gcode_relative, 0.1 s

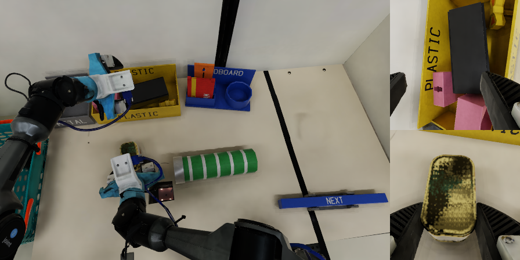R 323 110 33, 72 14 -68, 19 -98 -1, 51. L 539 110 145, 58 -33 -74, -80 -9 -59, 81. Camera 114 -36 706, 41 -7 -91, -13 -99 2

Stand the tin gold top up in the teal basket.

T1 G91 G1 X0.2 Y0.0 Z2.2 A0.1 B0.0 C-0.1 S11.0
T2 G91 G1 X0.0 Y0.0 Z0.0 A0.0 B0.0 C0.0 S81.9
